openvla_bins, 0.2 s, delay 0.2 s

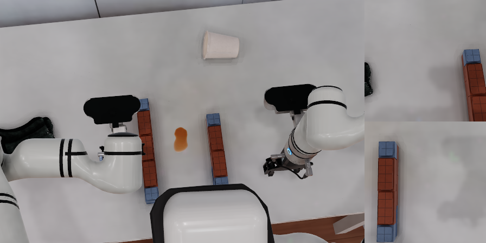R 214 101 1040, 0 35 94, 99 -13 5, 46. L -129 61 1063, -12 2 99, 99 -8 12, 47. Camera 1162, 0 -35 -94

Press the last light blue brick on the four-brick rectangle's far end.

128 128 128 128 128 128 197 126 135 119 119 130 126 198
